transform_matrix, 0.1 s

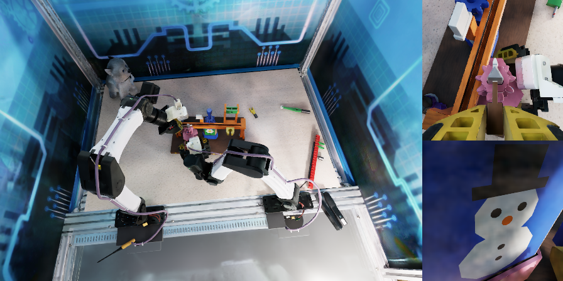R 307 70 37, 95 18 -25, 20 -98 5, 83. L 307 111 193, 8 -60 -80, -99 -14 0, 11. Camera -185 9 982, 46 -2 -89, -9 -100 -2
right matrix: 0.239 0.197 0.951 0.307 0.097 -0.979 0.178 0.070 0.966 0.050 -0.253 0.037; gripper: 0.083
left matrix: 0.108 -0.991 0.085 0.307 -0.791 -0.137 -0.596 0.111 0.602 -0.003 -0.799 0.193; gripper: 0.011

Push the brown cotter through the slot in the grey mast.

right matrix: 0.223 0.176 0.959 0.295 0.043 -0.984 0.170 0.067 0.974 0.003 -0.227 0.055; gripper: 0.084
left matrix: 0.100 -0.991 0.090 0.307 -0.782 -0.134 -0.608 0.111 0.615 -0.009 -0.789 0.191; gripper: 0.000
